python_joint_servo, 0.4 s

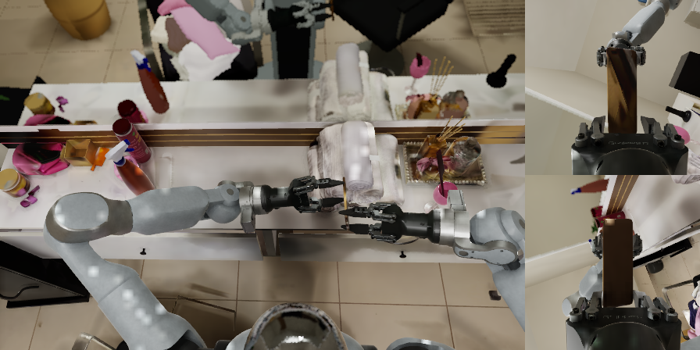R joints -121 8 98 128 -141 -37 48, 305 -113 332, 17 95 -25, -36 -18 -92, 45. L joints 132 48 -69 -113 -7 -35 -41, 386 -113 300, 2 -98 19, -34 -18 -92, 56. Camera 5 2 1155, 45 8 -89, 3 -100 -7
right.servo_j([-2.107, 0.136, 1.716, 2.228, -2.458, -0.641, 0.844])
right.gripper.move(0.045)
left.servo_j([2.302, 0.834, -1.213, -1.973, -0.128, -0.605, -0.721])
left.gripper.move(0.056)

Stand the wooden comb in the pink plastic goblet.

right.servo_j([-2.104, 0.161, 1.725, 2.215, -2.433, -0.654, 0.881])
right.gripper.move(0.000)
left.servo_j([2.300, 0.818, -1.206, -1.973, -0.115, -0.617, -0.720])
left.gripper.move(0.062)
